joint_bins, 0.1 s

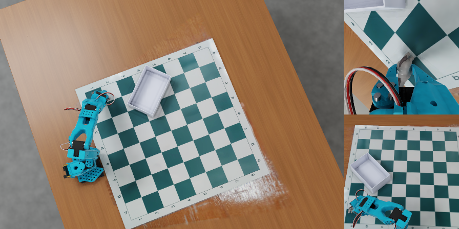R joints -64 -4 41 29 -16, 107 208 31, 23 39 -89, -65 -62 -44, 20. Camera 218 -160 1498, 6 16 -99, 95 -32 0

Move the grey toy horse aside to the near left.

129 128 127 129 129 37
